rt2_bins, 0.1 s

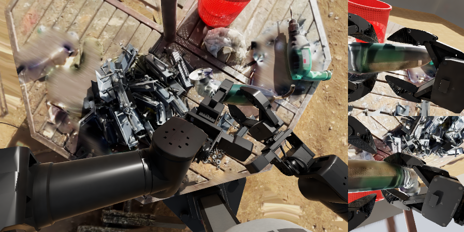R 380 -103 228, 89 39 -25, 33 -15 93, 87. L 394 -85 226, 41 -69 -60, -61 28 -74, 62. Camera 343 116 752, 3 -4 -100, -24 -97 3

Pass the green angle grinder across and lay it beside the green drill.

0 129 129 128 128 128 128 15 128 128 128 128 128 128 197
